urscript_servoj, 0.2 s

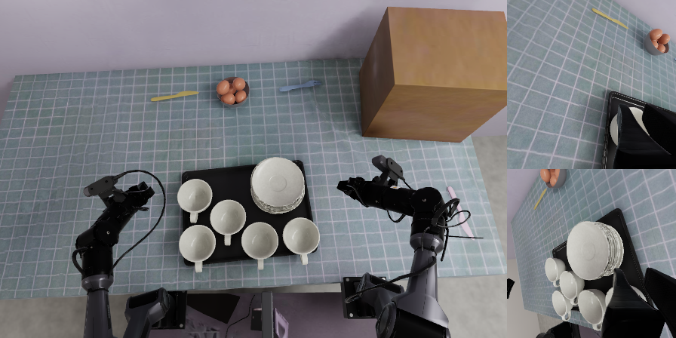R joints -24 63 -43 51 68 -19, 254 -234 207, 46 53 -71, -22 -71 -67, 26. L joints 11 54 -42 -25 37 5, 289 309 195, 73 -13 -67, 21 -89 40, 19. Camera -7 5 1033, 37 0 -93, -5 -100 -2
servoj([-0.4245, 1.1074, -0.7521, 0.8859, 1.1841, -0.3290]) # right
rq_move(190) # right
servoj([0.1836, 0.9401, -0.7417, -0.4306, 0.6412, 0.0919]) # left
rq_move(205) # left

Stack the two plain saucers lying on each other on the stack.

servoj([-0.4626, 1.1043, -0.7361, 0.8377, 1.1693, -0.3303]) # right
rq_move(188) # right
rq_move(204) # left
